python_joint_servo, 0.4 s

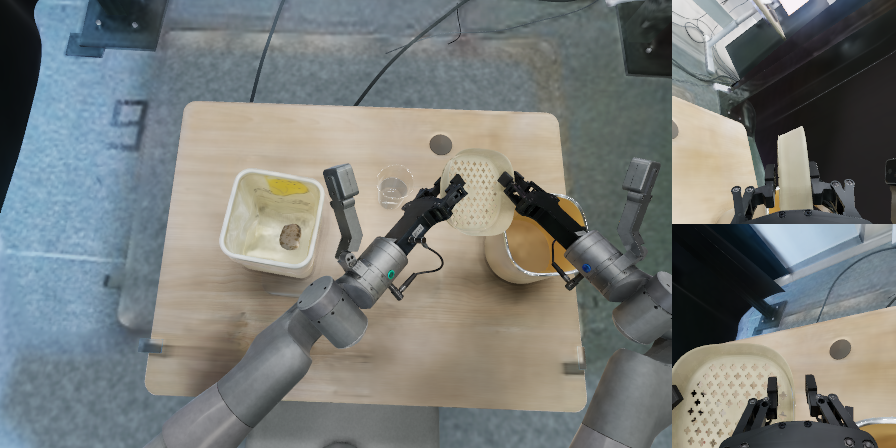R joints 5 7 22 -90 19 48 43, 534 -254 201, 80 52 -31, 27 -76 -58, 25. L joints -18 6 49 -86 -78 -1 14, 510 -140 239, 76 -63 -13, -23 -46 86, 29. Camera 262 19 890, 27 1 -96, 2 -100 0
right.servo_j([0.093, 0.130, 0.386, -1.571, 0.325, 0.839, 0.745])
right.gripper.move(0.025)
left.servo_j([-0.315, 0.111, 0.854, -1.507, -1.366, -0.016, 0.238])
left.gripper.move(0.029)

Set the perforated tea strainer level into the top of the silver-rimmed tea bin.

right.servo_j([0.083, 0.140, 0.368, -1.569, 0.355, 0.830, 0.719])
right.gripper.move(0.000)
left.servo_j([-0.315, 0.111, 0.854, -1.506, -1.367, -0.017, 0.238])
left.gripper.move(0.022)
